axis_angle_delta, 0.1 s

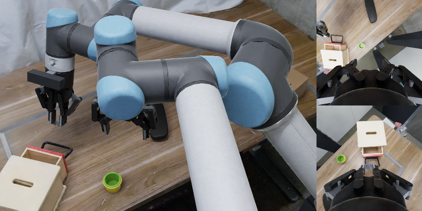R 557 350 184, -21 30 -93, 77 64 4, 22. L 329 245 295, -2 0 -100, -66 -75 2, 85. Camera -208 477 1013, 59 -35 -73, -51 -86 0

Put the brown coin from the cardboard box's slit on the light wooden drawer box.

right position: -4.5 7.9 -1.8; rotation: 0.23 0.62 0.75 4.1; gripper: 0.0
